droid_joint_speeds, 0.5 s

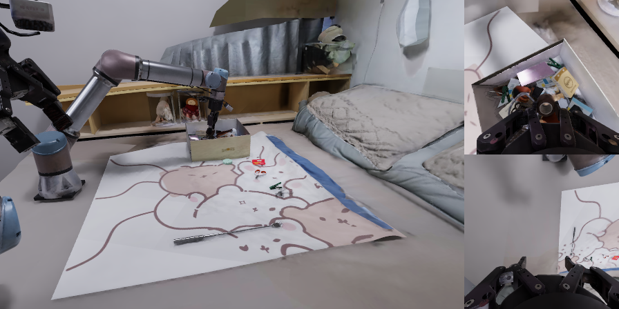R joints 45 -126 110 -95 -70 -41, 379 -371 421, 48 0 -88, 1 100 0, 88. L joints 107 -48 59 -91 -83 37, 642 674 135, -19 6 -98, 33 94 -1, 43. Camera 570 -731 522, 12 93 -36, 99 -13 0

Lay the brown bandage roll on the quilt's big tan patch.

[0.00, 0.00, 0.00, 0.00, 0.00, 0.00, 0.00, -0.01, -0.03, -0.04, 0.07, 0.00, -0.01, 0.96]
